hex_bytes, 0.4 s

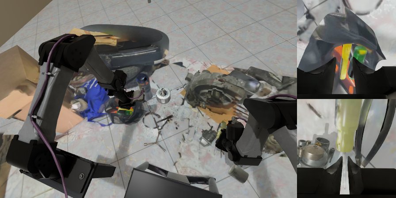R 269 798 149, 8 85 52, 90 17 -41, 10. L -222 704 356, 33 94 -4, -5 -2 -100, 32. Camera 821, -13 86 49, 99 15 0

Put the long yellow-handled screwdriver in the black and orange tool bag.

8028048027FE803805FFF7FE7F57F9800800800A26
